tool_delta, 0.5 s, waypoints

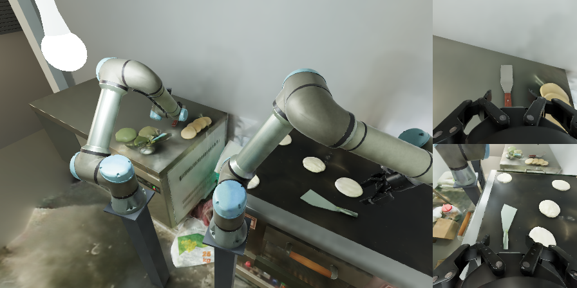R 573 711 567, -46 86 22, 44 0 90, 88. L -307 819 1431, 8 72 69, 99 0 -12, 88. Camera 957, 0 63 78, 100 0 0

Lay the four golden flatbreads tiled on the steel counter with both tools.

R506499484500500500500 L510500484501500499500
